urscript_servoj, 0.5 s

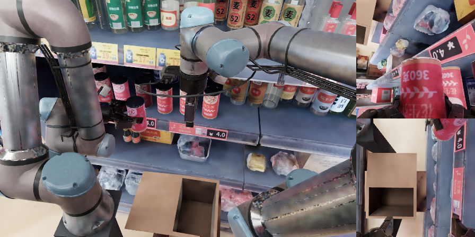R joints 121 -108 121 -102 -90 127, 230 -4 -127, 0 0 -100, 100 -9 0, 88. L joints 87 -61 159 -239 -146 35, 322 194 -212, 38 -86 -34, 91 41 0, 65. Camera -328 -6 373, 74 6 -67, 8 -100 0
servoj([2.1118, -1.8915, 2.1039, -1.7883, -1.5627, 2.2126]) # right
rq_move(0) # right
servoj([1.5159, -1.0687, 2.7773, -4.1678, -2.5538, 0.6090]) # left
rq_move(67) # left

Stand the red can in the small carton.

servoj([1.3714, -1.0296, 2.8009, -4.2812, -2.5057, 0.5456]) # left
rq_move(185) # left
